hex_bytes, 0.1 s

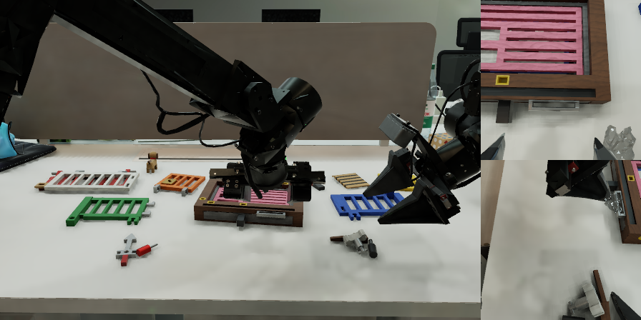R 198 248 529, -82 57 6, 8 1 100, 90. L 47 272 604, 9 76 64, 99 -1 -14, 61. Camera 343, 0 32 95, 100 0 0

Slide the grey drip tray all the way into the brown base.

8008008008008008000008078028558008008004F9
